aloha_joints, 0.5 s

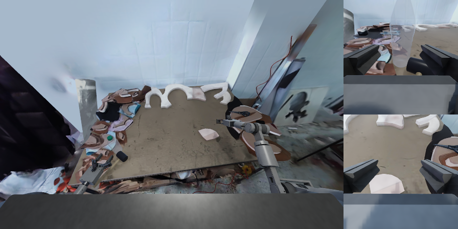R joints 107 -84 -65 -81 12 53 -9, 741 -446 225, 74 0 -67, 2 -100 3, 74. L joints 106 100 -101 -53 7 -42 -6, 473 497 123, 96 -16 -22, -16 -99 0, 74. Torso joints 381. Base. Camera 106 2 969, 69 0 -73, 0 -100 0
[1.843, 1.750, -1.756, -0.933, 0.124, -0.733, -0.104, 1.00, 1.870, -1.472, -1.143, -1.418, 0.203, 0.920, -0.161, 1.00, 0.381, 0.000, 0.000, 0.000]

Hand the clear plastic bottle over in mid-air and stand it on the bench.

[1.761, 1.742, -1.762, -0.891, 0.119, -0.707, -0.098, 1.00, 1.870, -1.472, -1.143, -1.418, 0.203, 0.920, -0.161, 1.00, 0.381, 0.000, 0.000, -0.007]
